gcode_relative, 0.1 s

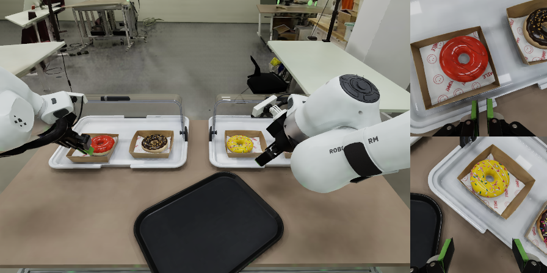R 467 -202 96, 47 19 -86, 63 -76 17, 87. L 500 359 84, 37 -22 -90, -26 -96 13, 16. Camera -44 -3 566, 78 -1 -62, -1 -100 1

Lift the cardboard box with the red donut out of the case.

T2 G91 G1 X2.2 Y13.6 Z0.5 A-0.9 B0.9 C1.8 S15.6
